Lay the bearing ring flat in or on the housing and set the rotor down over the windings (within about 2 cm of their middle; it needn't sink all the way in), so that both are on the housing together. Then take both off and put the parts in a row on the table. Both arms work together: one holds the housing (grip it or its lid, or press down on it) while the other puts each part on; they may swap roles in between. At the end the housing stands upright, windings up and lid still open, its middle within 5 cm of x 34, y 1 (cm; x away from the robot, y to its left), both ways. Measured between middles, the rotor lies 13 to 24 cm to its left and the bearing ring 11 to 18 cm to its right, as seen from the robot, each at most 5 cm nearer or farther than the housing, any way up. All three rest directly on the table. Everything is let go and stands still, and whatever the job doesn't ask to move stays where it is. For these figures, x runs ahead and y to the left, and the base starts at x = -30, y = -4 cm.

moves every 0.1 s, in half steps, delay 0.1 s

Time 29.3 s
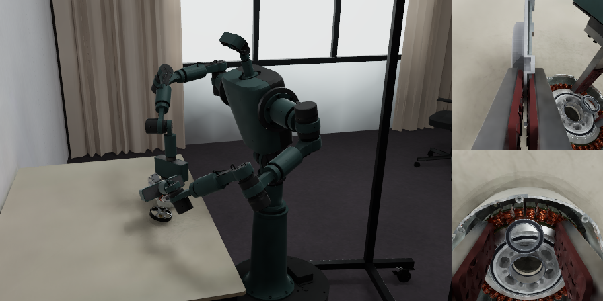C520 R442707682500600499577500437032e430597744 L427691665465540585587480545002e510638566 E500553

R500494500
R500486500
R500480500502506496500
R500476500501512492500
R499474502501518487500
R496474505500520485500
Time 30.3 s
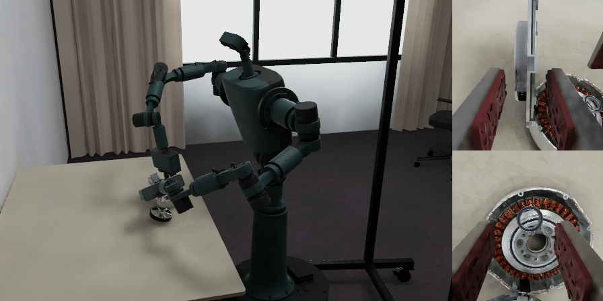C520 R440698683518598499559488420032e424596751 L427691665466542584587480545021e510636566 E500553

R484492513503532477500 L506490481483514504500
R482492512503530477500 L506490481481514503500
R482494512501530477500 L508492480480516502500
R484494513501532477500 L508492482479518504500
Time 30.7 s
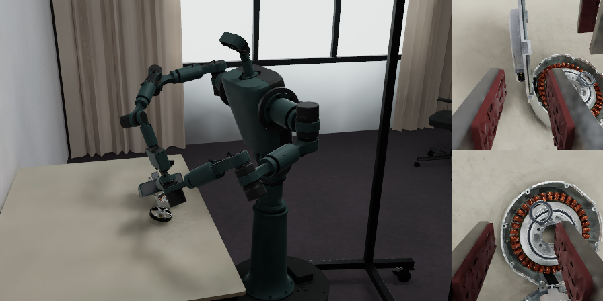C520 R437696686533594494537481409032e418600758 L429690661474551582592487538021e507627566 E500553

R484494513503530477500e481506531 L507494483476520505500
R482494512502530479500e484502528 L506496485474520505500
R482494512500530478500 L505496487474520505500
R482494512501530477500 L505498487476520505500
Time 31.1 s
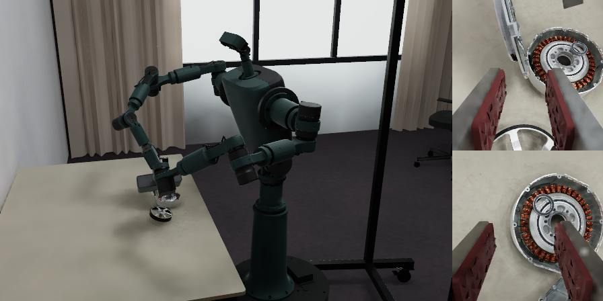C520 R434694688546588486511478403032e414603765 L431689658484564575597495525021e502616569 E500553

R482494512503530477500 L505500487476520505506
R482492512503530477500 L505500489476520505506
R482492512501532477500 L505500489476520505505
R482494512501532477500e487504536 L505500489474520505500
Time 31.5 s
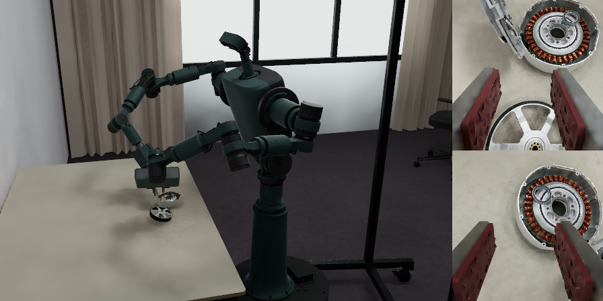C520 R430693691556579475486480403032e410607773 L432690655492576565599501511027e498608575 E500553

R481494509501530477500e490502530 L505502489474520505500
R480494507502530479500 L504502491476520505500
R481494505502530479506 L506502492477520503505
R481494503501530477506 L504500491474520505505
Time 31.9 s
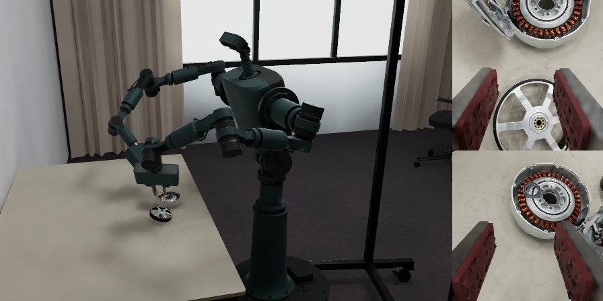C520 R426691692561570463461485409033e407609781 L434690653498586551600505495030e494600582 E500553

R480494501501530477507 L504500491474520505500
R481496499501530477505 L504502491476520505500
R487498499501518487500e497498512 L503502493486510503500
R488498497502516490507e500494506 L502500494488510504505
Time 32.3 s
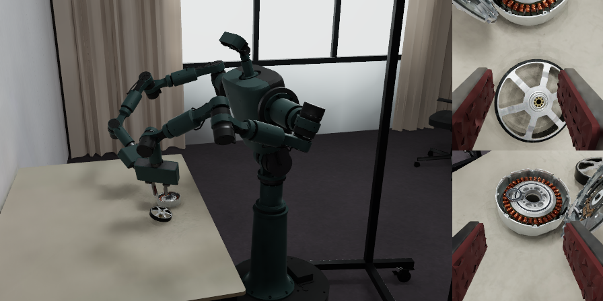C520 R423690693562560450441494419042e405613788 L434690651501593536598506481033e491594590 E500553

R485494494502520486507 L503502493483514504505
R488498497500518485500 L503502493486512503500
R488498497501516487507 L502500494486510503500
R489498495501516487507 L502500494486510503500
